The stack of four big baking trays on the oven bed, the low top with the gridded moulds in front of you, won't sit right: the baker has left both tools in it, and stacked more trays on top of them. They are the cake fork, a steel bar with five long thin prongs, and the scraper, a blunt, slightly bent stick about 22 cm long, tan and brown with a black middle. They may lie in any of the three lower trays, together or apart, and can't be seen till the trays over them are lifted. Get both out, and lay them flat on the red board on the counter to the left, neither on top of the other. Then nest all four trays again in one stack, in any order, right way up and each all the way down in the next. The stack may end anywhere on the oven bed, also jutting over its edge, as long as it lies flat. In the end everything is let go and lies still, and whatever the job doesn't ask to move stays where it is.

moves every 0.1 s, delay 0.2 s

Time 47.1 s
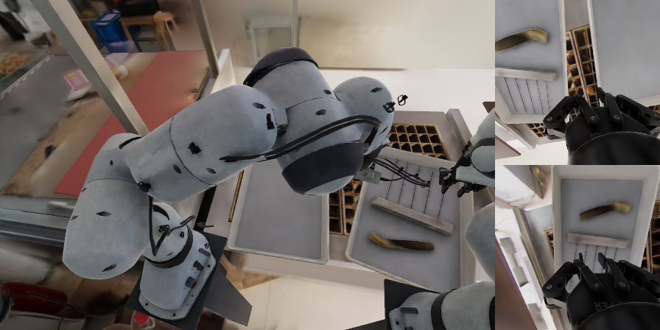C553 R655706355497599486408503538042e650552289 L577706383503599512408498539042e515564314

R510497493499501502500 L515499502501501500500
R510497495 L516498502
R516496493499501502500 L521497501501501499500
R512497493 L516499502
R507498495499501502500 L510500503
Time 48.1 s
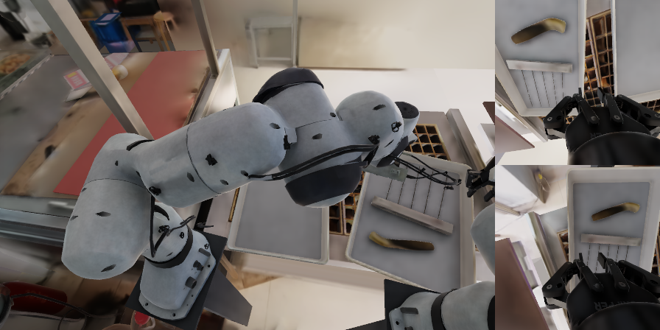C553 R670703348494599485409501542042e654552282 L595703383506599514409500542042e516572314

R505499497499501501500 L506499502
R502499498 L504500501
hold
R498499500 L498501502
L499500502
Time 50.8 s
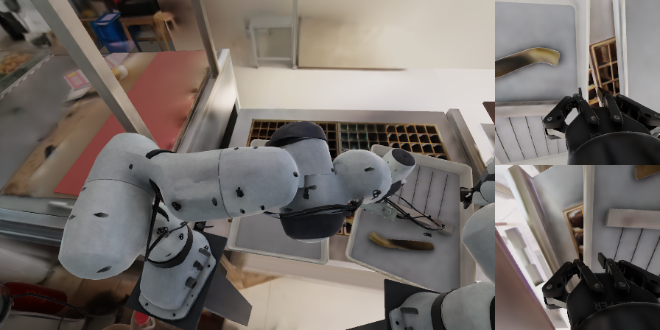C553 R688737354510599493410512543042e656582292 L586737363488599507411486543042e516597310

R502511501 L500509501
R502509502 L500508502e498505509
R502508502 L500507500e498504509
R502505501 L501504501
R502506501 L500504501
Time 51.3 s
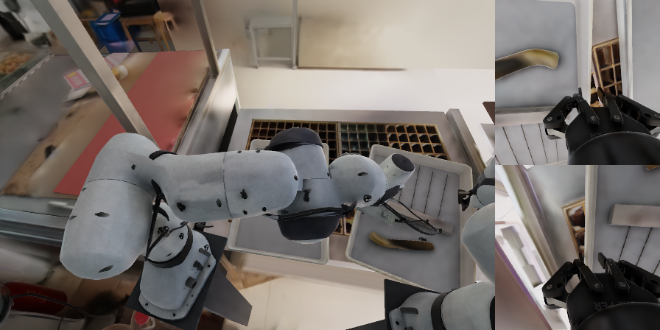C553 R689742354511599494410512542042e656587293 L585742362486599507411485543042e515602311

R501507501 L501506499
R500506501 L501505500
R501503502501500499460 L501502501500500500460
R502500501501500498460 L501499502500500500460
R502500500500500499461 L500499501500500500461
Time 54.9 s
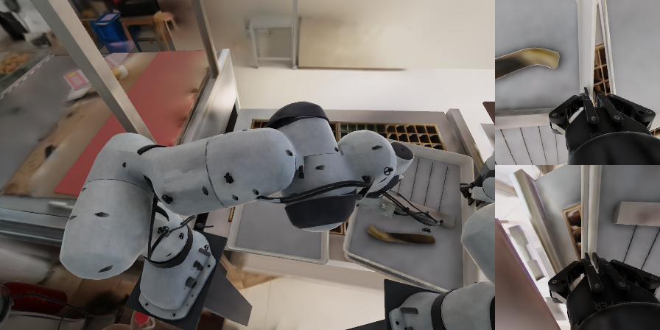C553 R684729356512599494410513542015e655575294 L579729363486599506410485542016e518585310

R470493511500498500490 L474492504500498499490
R469494512 L474493504500498498490
R465496513500498499490 L470495505500497499490
R477497510 L481495505
R479495509501498499490 L484493504
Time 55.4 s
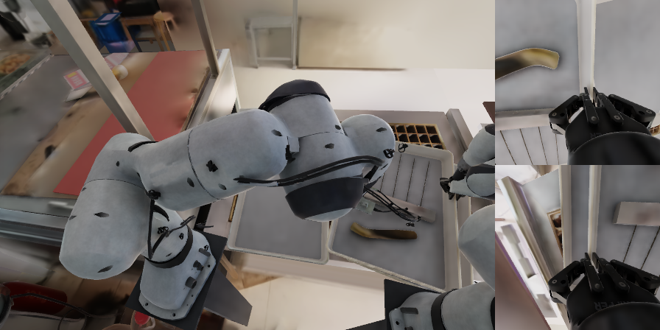C553 R667726362512599494409513538015e650569299 L562726365485599506409484539016e517574309

R476495509 L481493503500498498490
R464496513500498500490 L469494505500497498490
R474496511 L480495506
R479495510500499499490 L484495505
R476496509500498500490 L482494504500498499490
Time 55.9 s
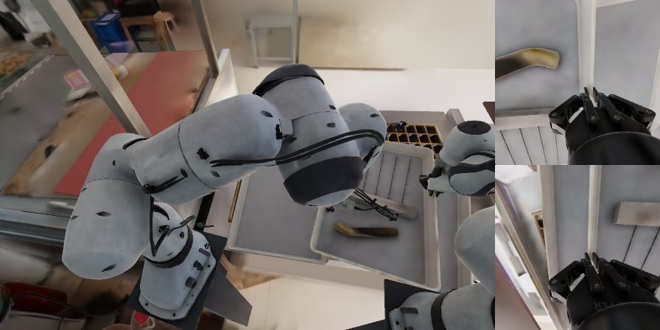C553 R652726367512599495407513535015e646568306 L547726367485599505408484536016e516568312

R464497513 L470495505
R474497511 L480495506
R477496510500499499490 L484495505500498498490
R475496510501498500490 L481495503500497498490
R464496514501498500490 L470494505500497499490
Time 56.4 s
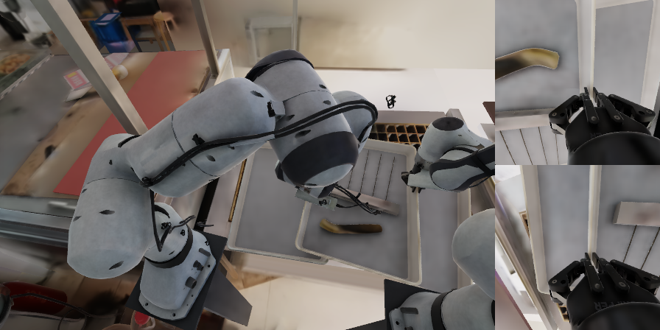C553 R639726371512599494407513533014e640567311 L534726369485599505407484534016e514564318

R473497511 L480495507
R478497510500498499490 L484496505
R475497511 L482496504501498498490
R463497514500498500490 L470495505501497498490
R473497512 L479495507
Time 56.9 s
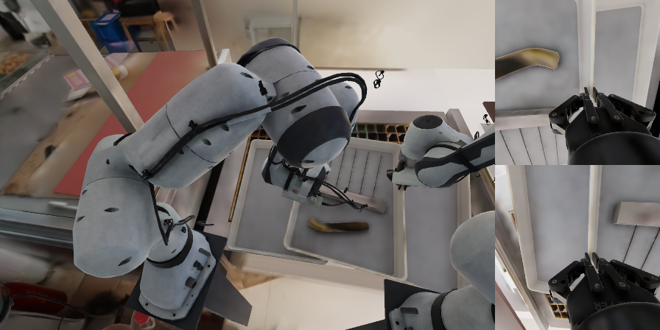C553 R626726375512599495406513531014e636567316 L521726370485599504406484532016e511562324

R478497511500499499490 L484495507
R476497511500498500490 L482495505500498499490
R463498514 L470496505500497499490
R473497512500498499490 L479496506
R477497512 L483496507
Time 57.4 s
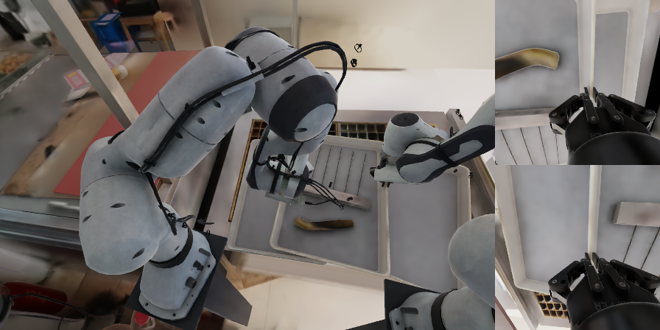C553 R611726380512599495405513528014e630568320 L507726372485599504405485529015e506559334

R475497511501498500490 L482495505501498499490
R464498514 L470495505501497499490
R473497512 L479496506
R477497512500499499490 L482497507500498498490
R475497512500498500490 L481496506
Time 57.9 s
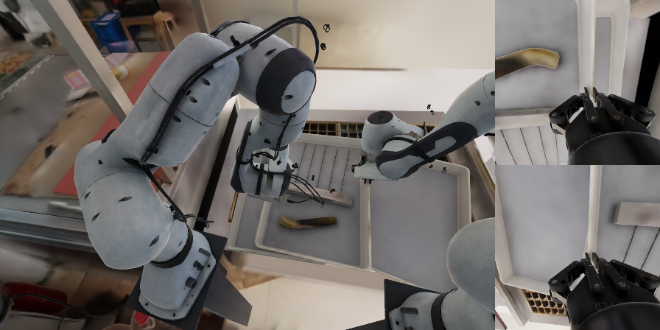C553 R596726385513599496404513525014e623570325 L492725374485599503405485526015e498559346

R464498514 L470496505500498500490
R472497511 L478496506
R476496512500498499490 L482497506500498499490
R475497513 L480497504
R464498515500497500490 L469497505501497499490
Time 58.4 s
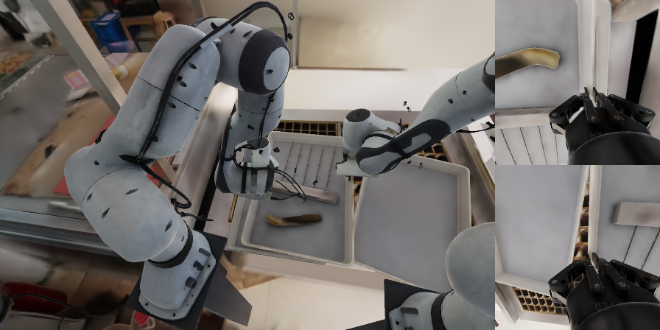C553 R583726390513599496404514523014e616573330 L479725376485599502404485524015e488559357

R473498512 L477498506
R478501511 L483503506
R478505511500499500490 L483506505501499500490
R473507512 L478507504501498500490
R478510511 L482512506
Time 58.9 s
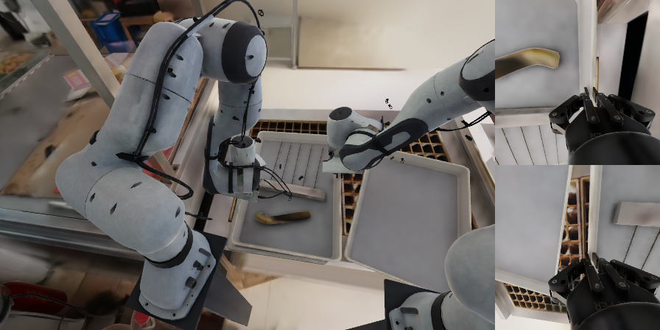C553 R571727394514599496403514520014e609577333 L467726377486599502403486521015e477560365

R489511508501499500490 L493513505
R494514505 L498515503
R495509505 L499508501
R496504506 L500506503
R498503506 L501505503
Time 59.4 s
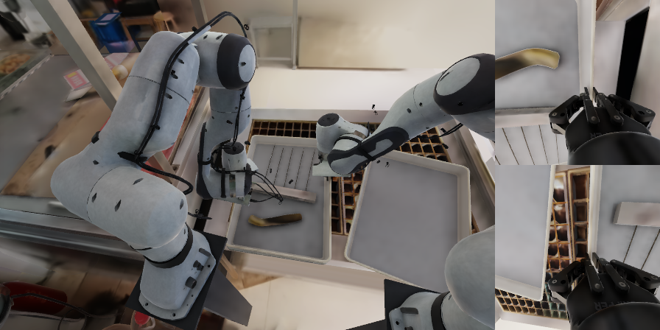C553 R563734396513599497403514518014e604585334 L459733378486599502403486520015e472568371

R498506504 L502508502
R497506503 L501507501
R498504505 L501505503
R498501504 L501502502
R498502504 L501503502
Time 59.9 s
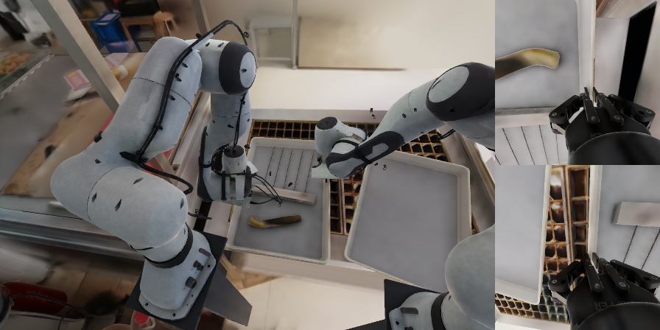C553 R563738397513599497403514518014e603588335 L459737378486599502403486520015e471572372

R498503503 L501504502
R498502503 L501503502
R498499503
R498497502 L501498501
R498496503 L501498502
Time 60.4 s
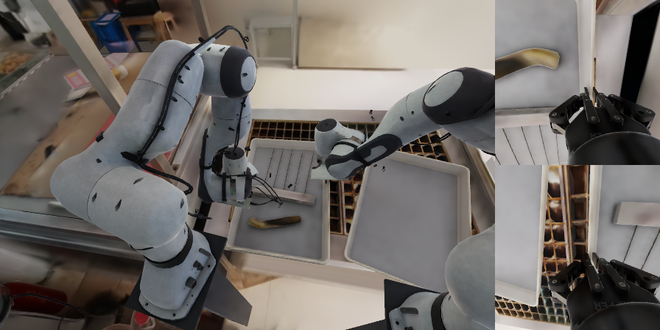C553 R563740397513599497403514518014e602590335 L459739378486599502403486520015e471574372

R498496503 L501498502
R498497502 L501498501
R498497501
R498499500
R498499501
R498499501
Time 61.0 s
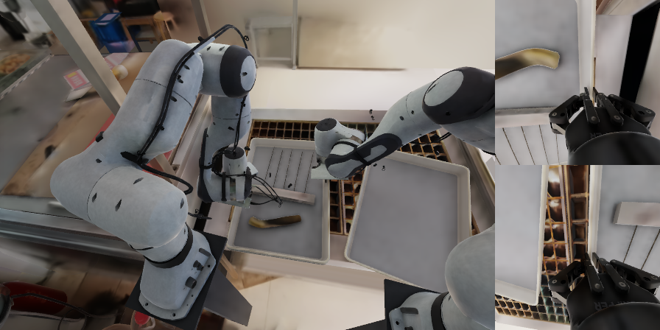C553 R562740397513599497403514518014e602590335 L459739378486599502403486519015e471574372

R498499501
R499499501
R499499501
R498499501
R498499501
R499499501
R498499501
R498499501500500500528 L502500501500499500528
R498499501500500500528 L502500501500499500528
R499499500500500500528 L501500500500500500527
R505502499499500499518 L494503495498500501518
R506503499500500499509 L494503498499499501508
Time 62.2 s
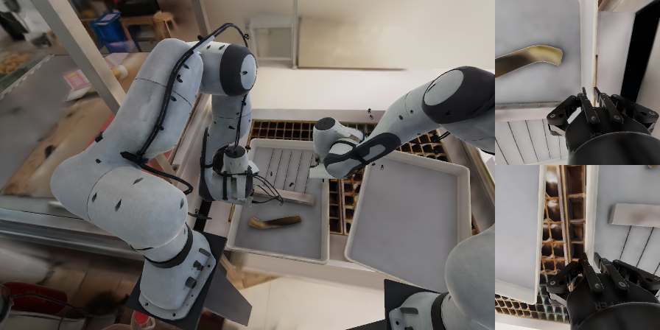C553 R561739398513599497402513518028e601590335 L461738379487599503403486519030e471573372

L499502501
hold
hold
hold
hold
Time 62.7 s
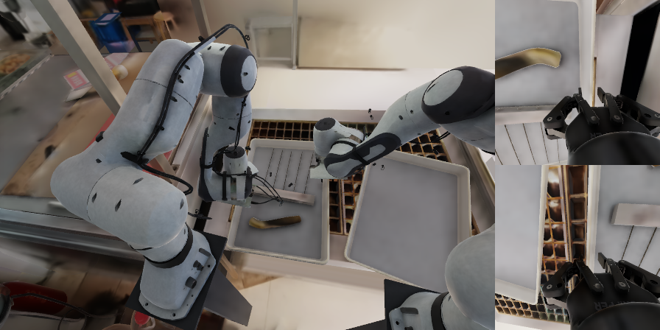C553 R562739398514599497403514518042e601589335 L460739379486599502403486519043e472573372

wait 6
R500493500 L501493500
R501487500 L501486500
R508473496 L505473499501499500500
R515465492 L508465497
R524466489 L513472497502495501500
R527473488 L515483497502492501500
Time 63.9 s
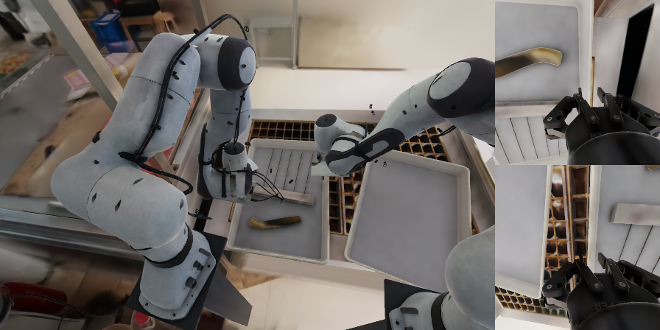C553 R564733398515599498403515518042e603584334 L461732379486599503403486518043e472568370

R526479488 L516492498503492501500
R527480488499500501500 L516494500504491502506
R528480488 L517495502504489502506
R529482486 L519498501504489502505
R517489491 L511500501503493501500
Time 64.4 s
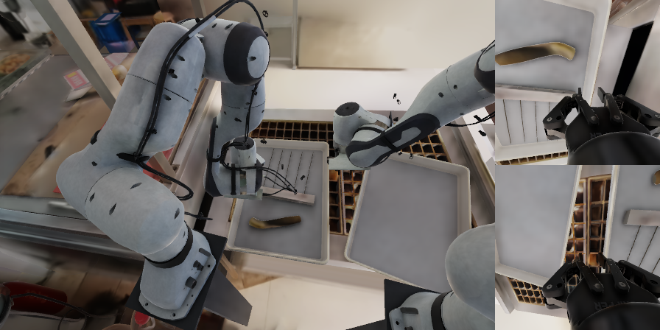C553 R578720394514599497403515518042e614571330 L468724379484598506401484502046e481560363

R518493489499501502500 L508500501503493501500
R522495487499502502500 L510500503503490501500
R533492482499502502500 L519499503504489502500
R521493488 L514499499503494502500
R518496488499501502500 L511499500503494502500
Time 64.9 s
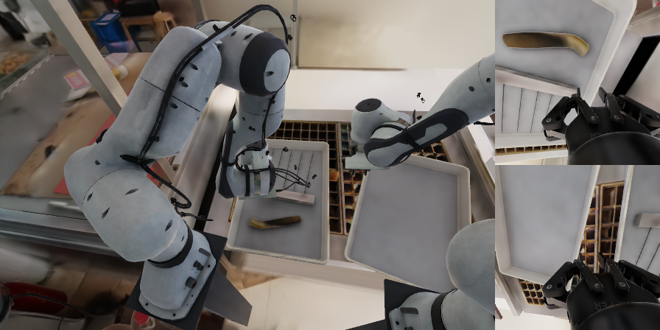C553 R591716388513599496403513520042e621564325 L476724380481598509403482484049e491560355

R521498486498502502500 L508499503504490501500
R534497481498503502500 L517498506504489501500
R522496486 L514499499503493502500
R518497488499501502500 L511500500503493502507
R521497487498502501500 L510499503504490501507e518508465
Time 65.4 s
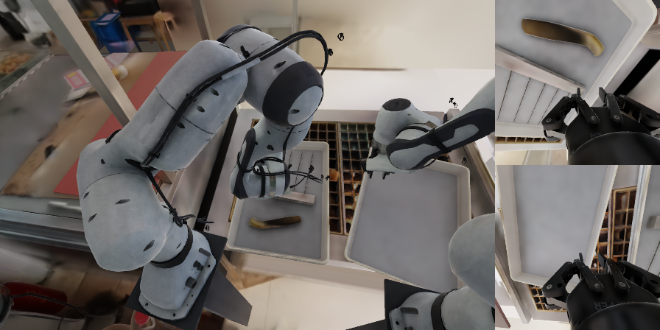C553 R604714382509599494404510524042e630561318 L483723380477597512407482469049e504561339

R533496482498503502500 L516498505504489501505
R522496486 L512498500503493502500
R518497487499501502500 L511499500504493502500
R521496487498501502500 L511499504504490502500
R532495482498502502500 L516498505504489502500
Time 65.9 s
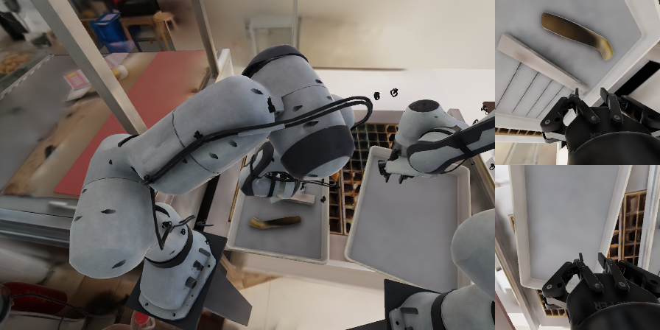C553 R616714376506599492404508528042e637559312 L490722380473595514413482454056e514565319

R522497486500502503500 L511498501503494502500
R518498487500502502500 L509499500503494502505
R521497487498502501500 L511499504504490501505
R533495483498502502500 L518497505504489502500
R521496488 L512498500503493502500
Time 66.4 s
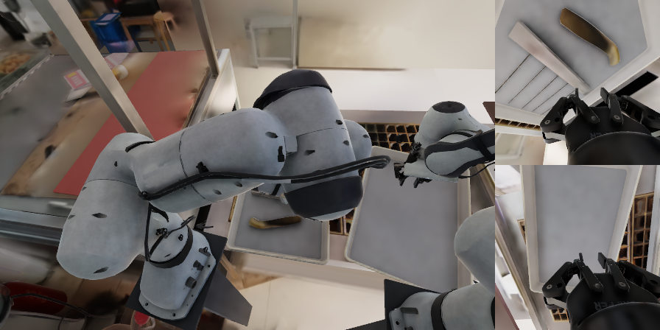C553 R628713370504599490405507531042e642557306 L496722381469594516422484439059e517570307

R518498488499501502500 L509498500503493502500
R520498486498502502500 L511498504504490502500
R532496483498503502500 L517497504504489503500
R522496487 L511498501503493502500
R518497489499501502500 L510498501504493502505
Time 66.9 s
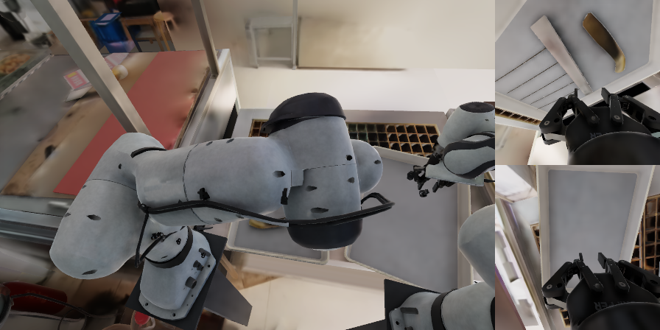C553 R642712363501599488406505535042e646556299 L504721382464592515434487426061e518574298

R520497488499502502500 L511498504505490502505
R533496482499503503500 L518497503505489503500
R522497486 L511498501503493502500
R517498489499501502500 L509497502503493502500
R518498490498501502500 L511497504504491501500
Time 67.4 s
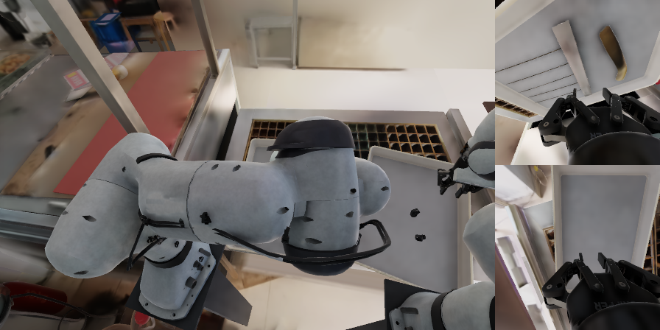C553 R657710356497599487408502539042e651556291 L511721382459590516447491416066e518580292

R526498487498502502500 L516497503504491502500
R521498488499502502500 L511498501503493502500
R513499492 L508498502503493502500
R510498495499500502500 L509497503503493502500
R510498494 L509497503503494502500
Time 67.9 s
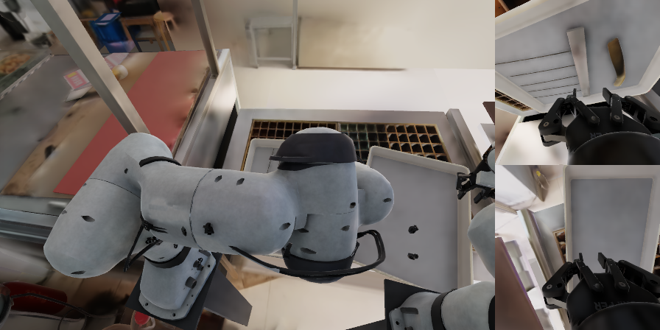C553 R667710350495599485409502541042e654557285 L517720383456589514459495409066e518583290

R508499494500501502500 L507498502503495502500
R505499495 L504498502503496501500
R504499497 L504498501502496501500
R502499498 L502498501
R502499498 L503498502501498502500e501498506
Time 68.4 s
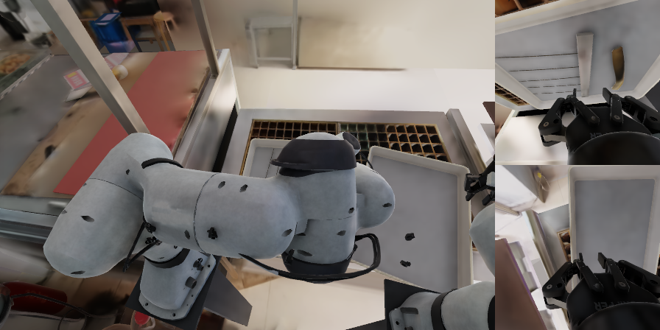C553 R672709348494599485409501542042e655557283 L521720383454588514468498405066e518586291

R501500498 L505498503502496502500e501498507
R501500498499501501500 L507498502502496501500
L503498501
L498499501
L498499500
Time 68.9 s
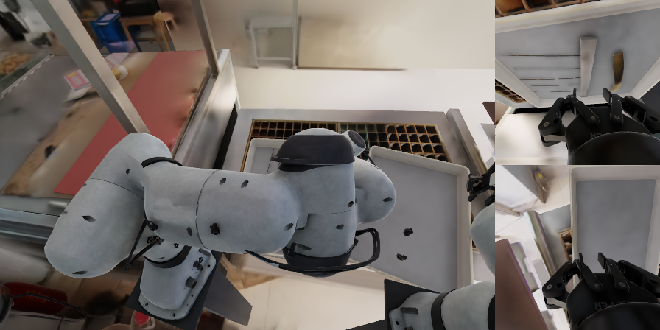C553 R673709347493599484410501543042e655557282 L524719384452587513473499404066e518586292

L499498501
L499498501
L499499501
hold
hold
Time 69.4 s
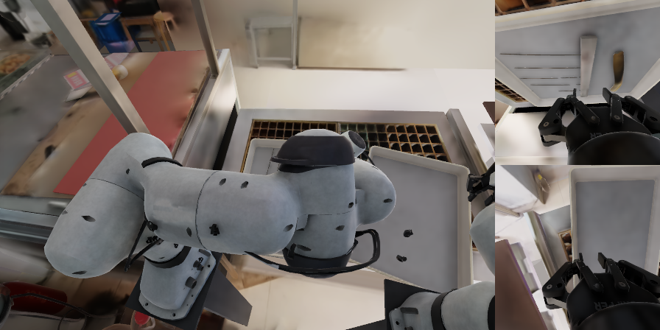C553 R673709347493598484410500543042e656558282 L523719384452587513473500404066e518586292

L499506500
L498512500
L495526501
L494535501
L496528501
L497525501500501500500e500511515
L498522500e500508516
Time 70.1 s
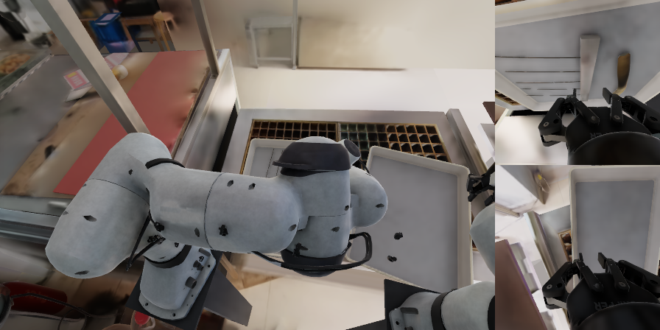C553 R673709347493598484410500543042e656558282 L520729384451586514473500404066e518592294

L495525501
L494521504
L496516502
L498513500
L498509501e500498513
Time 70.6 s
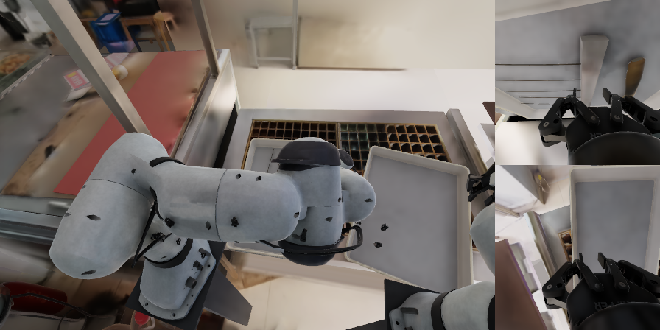C553 R673709347493598484410500543042e656558282 L518740384451586514472500404066e517598300

L498508501e500495516
L498506501
L497506502
L497508500
L499506500
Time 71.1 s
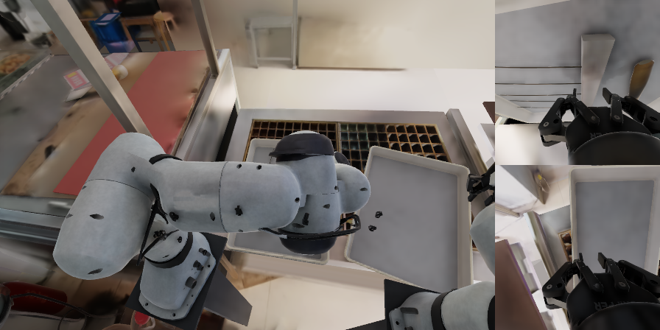C553 R673709347493598484410500543042e656558282 L516744385451586514473500404066e517599305

L499504501e500497510
L499504501e500495513
L499504501499500499460
L499502501499500499460
L501500498500501500460
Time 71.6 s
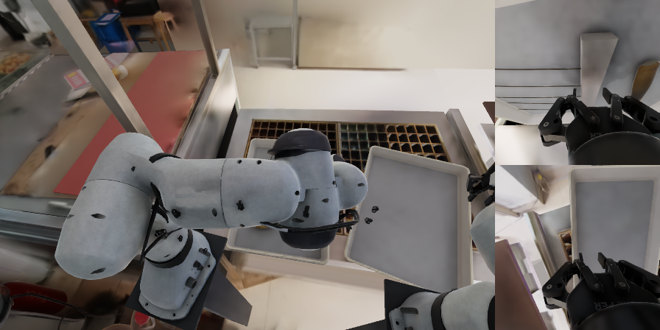C553 R673709347493598484410500543042e656558282 L515746385451586514472500404064e516599307

L501500498500500500460
L500499500500500500460
L500499501500500500460
L500499501500500500460
L500500500500500500460
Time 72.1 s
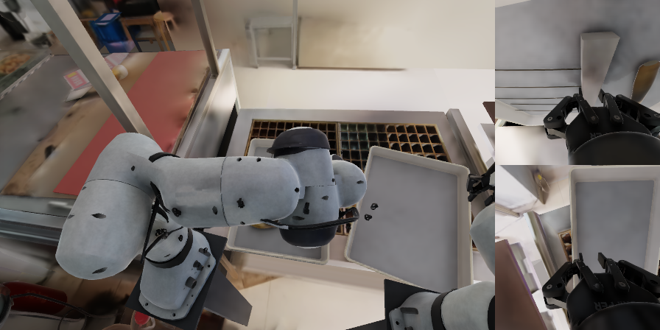C553 R673709347493598484410500543042e656558282 L515747385451586514472500404041e516599308

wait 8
L500493500
L500487500
L500472500
L499463500
L493455504500499500490
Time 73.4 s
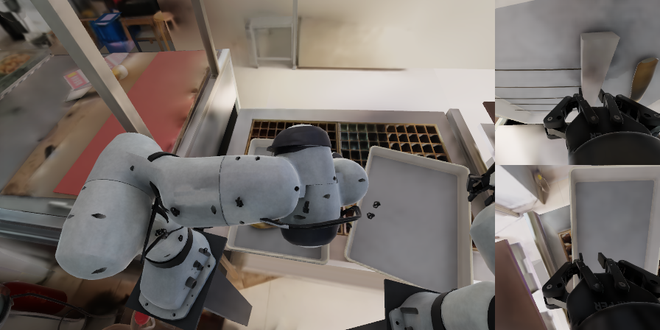C553 R673709347493598484410500543042e656557282 L515743385452586514472500404041e517596307

L488453508500498500490e501459499
L481452516499497501490
L478452520499497501490
L476452522500496500490
L476452521500496500490
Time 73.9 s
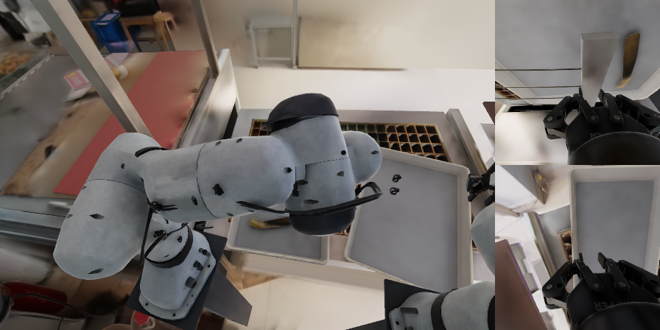C553 R673709347493598484410500543042e656557282 L510720390451586512475500403041e518577306

L477452520500497500490
L477451521500497501490
L477451521500496501490e492474500
L477451521500496501490
L478451521500497500490
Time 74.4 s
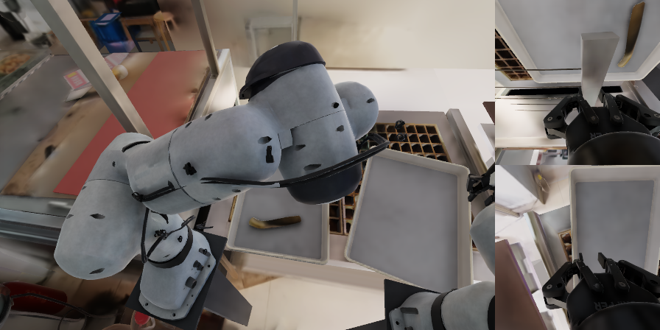C553 R673709347493598484410500543042e656557282 L498695402451587509483500402041e514560309

L477452521500497500490
L476451522499496501490
L478451522499496501490
L477452522500496501490
L476453523500497501490e491485504
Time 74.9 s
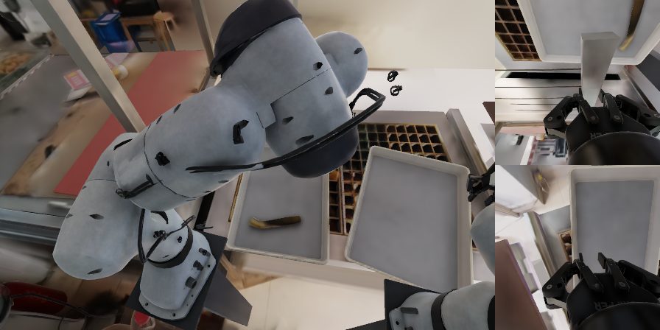C553 R673709347493598484410500543042e656557282 L486670413450587504490499400041e509548311

L474466520500498501490e494491506
L474477517
L475487514500499501490
L472491515
L469495516
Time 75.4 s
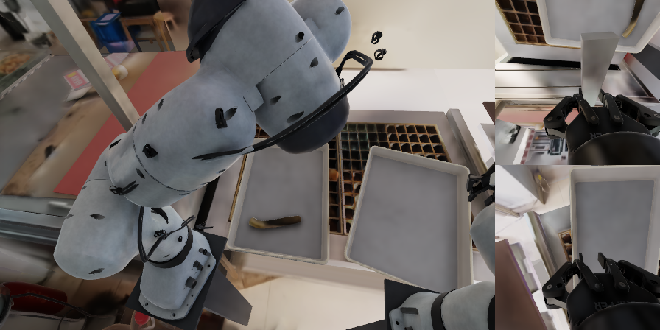C553 R673709347493598484410500543042e656557282 L474653422450586502495499400041e505542314

L466499516
L478500510
L479500510501500500490
L475499512
L463499516
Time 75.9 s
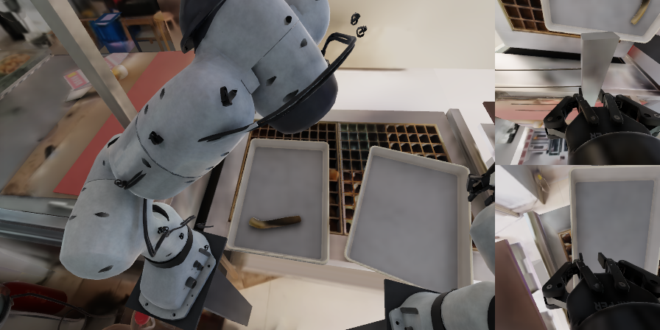C553 R673709347493598484410500543042e656557282 L459651428450586501496499400041e502541321

L474500513e498505515
L480501511500500500490e499506512
L477501512
L464499516
L474499514
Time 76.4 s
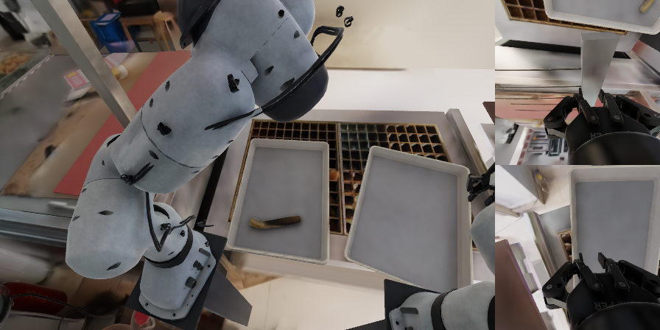C553 R673709347493598484410500543042e656557282 L446651433450587501497499400041e501542327

L479500512
L477501512500500501490
L464500515
L473501513
L479500513
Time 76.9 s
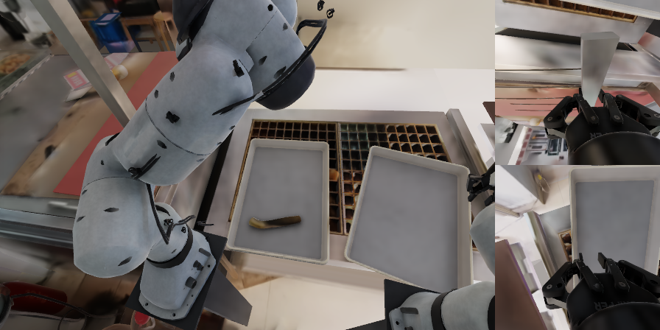C553 R673709347493598484410500543042e656557282 L431651438450586500497499400041e497543335

L477500512
L464500516501499500490
L473501513
L478501513e493508515
L477500513e494510514
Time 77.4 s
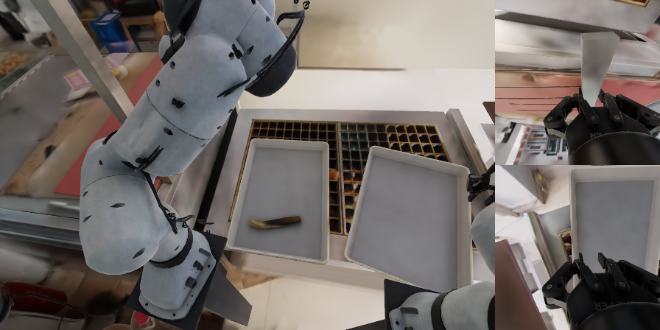C553 R673709347493598484410500543042e656557282 L416651444450587500499499400041e492545345

L464500515
L473500513
L478500513
L477501513
L464500516
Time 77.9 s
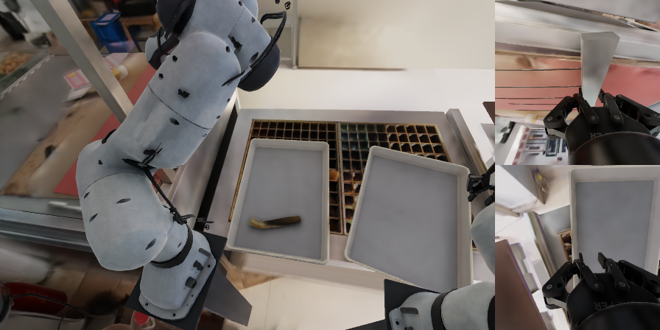C553 R673709347493598484410500543042e656557282 L403651449450587500499499400041e486548353

L472501513
L478502513500500500490
L478504514
L469505516
L471510517
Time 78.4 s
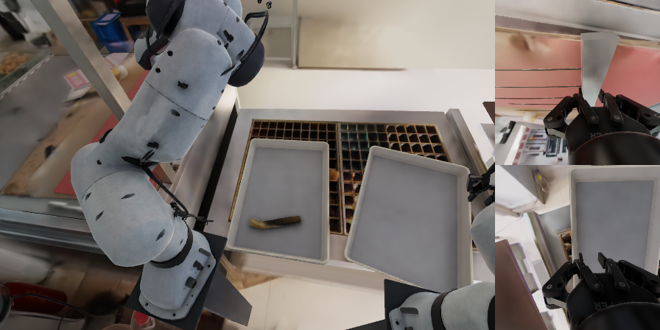C553 R673709347493598484410500543042e656557282 L391652454450587500499499400041e479550360

L483512515
L490513512
L491509509
L492507507
L495507505
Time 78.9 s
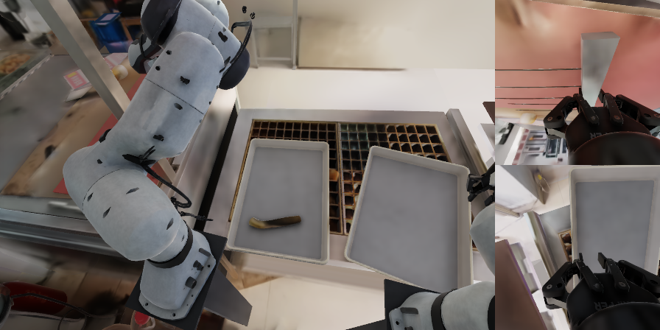C553 R673709347493598484410500543042e656557282 L380657460450587499499499400041e471556367

L497508504
L496507504
L496506505
L496504504
L498504503
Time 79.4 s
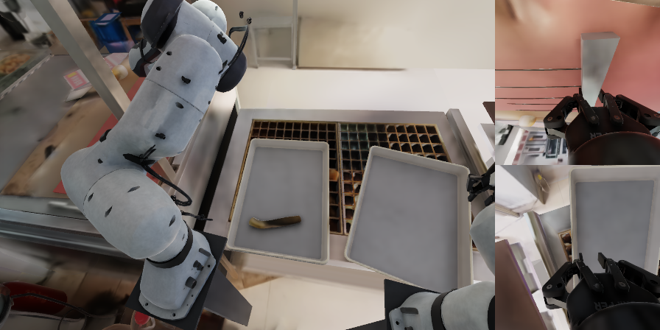C553 R673709347493598484410500543042e656557282 L378661461450587500499499400041e469559369

L499505502
L499504502
L498502502
L498499503
L498499502
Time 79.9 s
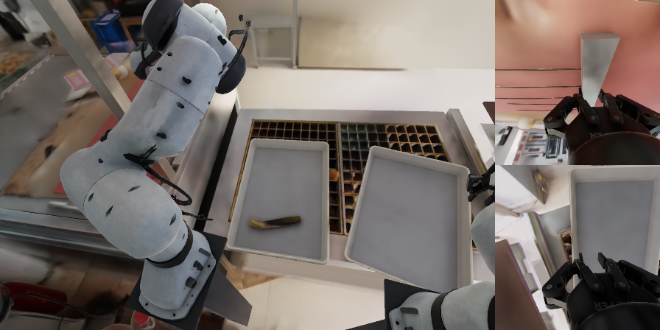C553 R673709347493598484410500543042e656557282 L378663462450587500499499400041e469560370

hold
hold
hold
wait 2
L500500500500499500522
L500500500500499500522
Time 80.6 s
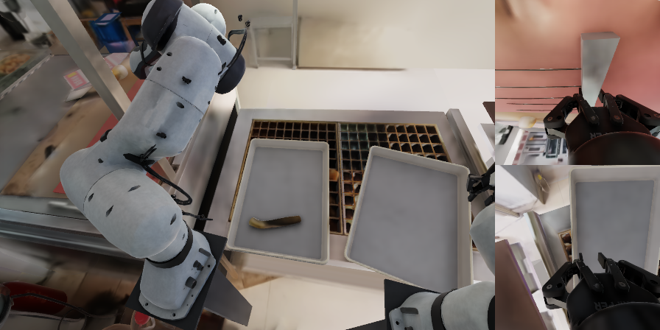C553 R673709347493598484410500543042e656557282 L378663462450587500499499400041e469560370

L500500500500500500522
L500501499500500500515
L501502499500500500505
hold
hold
